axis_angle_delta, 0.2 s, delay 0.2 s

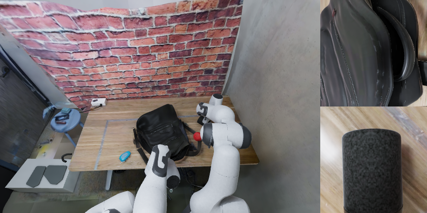R 652 -427 111, 0 0 -100, 71 -70 0, 78. L 300 -29 190, 69 8 -72, -72 -7 -69, 64. Camera -71 -5 1165, 65 0 -76, -4 -100 -3

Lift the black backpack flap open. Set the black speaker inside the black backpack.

right position: 1.5 1.8 -2.4; rotation: -0.09 -0.12 0.99 1.4
left position: 1.8 -2.0 -3.3; rotation: 0.03 -1.00 0.03 2.3; gripper: 6.7
